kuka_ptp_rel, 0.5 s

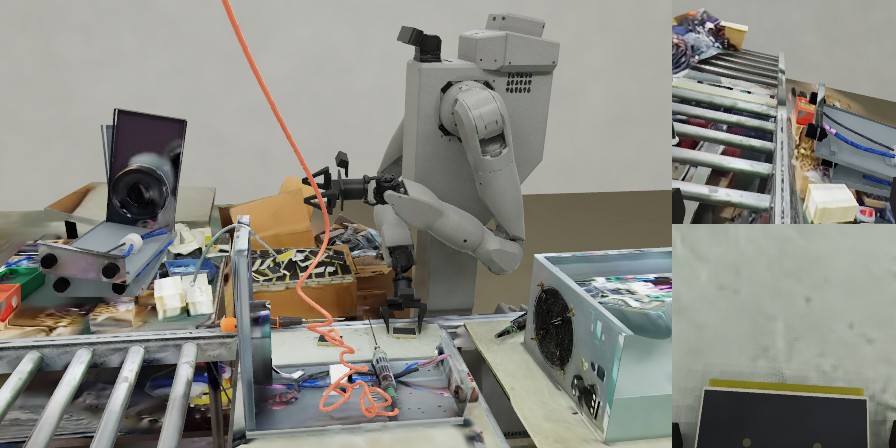R joints -22 -23 93 101 -26 -38 -6, 181 213 14, 8 64 -76, 99 -12 0, 89. L joints -21 -6 8 -144 14 34 2, 463 245 463, 100 -2 1, -2 -97 26, 89. Camera 557 1731 914, -11 -93 -34, -99 11 0

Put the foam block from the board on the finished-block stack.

R: PTP_REL {A1 0.20, A2 0.03, A3 -0.18, A4 0.11, A5 -0.02, A6 0.38, A7 -0.08}
R: GRIP(70.3)
